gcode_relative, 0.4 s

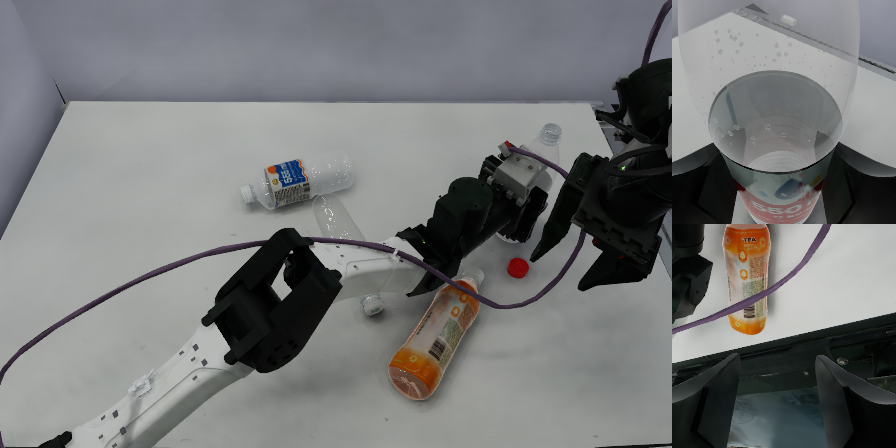R 220 -252 224, 23 16 -96, -47 -84 -25, 56. L 443 -299 89, 63 -77 2, -77 -64 0, 52. Camera -115 4 709, 63 0 -78, 0 -100 0

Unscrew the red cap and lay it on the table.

T1 G91 G1 X-1.3 Y0.3 Z0.8 A0.1 B0.1 C0.0 S57.2
T2 G91 G1 X0.0 Y0.0 Z-6.1 A0.0 B0.0 C0.0 S91.4
